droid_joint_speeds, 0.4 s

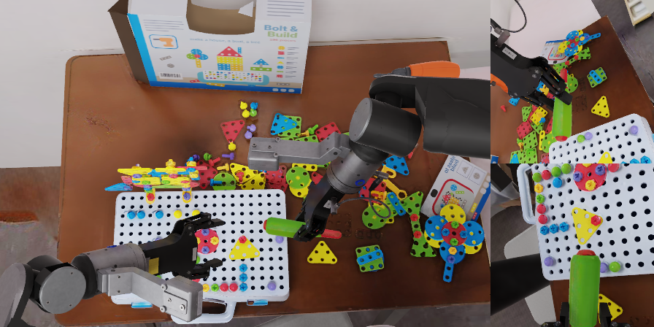R joints 97 58 -112 -114 93 58 16, 298 -101 157, -16 41 -90, 80 -48 -36, 27. L joints -14 52 28 -117 -3 -6 -65, 316 43 192, 3 -80 -60, -77 36 -53, 57. Camera 120 67 1089, 31 -12 -94, -36 -93 0

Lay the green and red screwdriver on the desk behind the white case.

[0.08, -0.09, -0.06, -0.03, 0.45, -0.04, -0.38, 0.79, -0.24, 0.02, 0.26, 0.06, -0.03, -0.04, 0.04, 0.21]
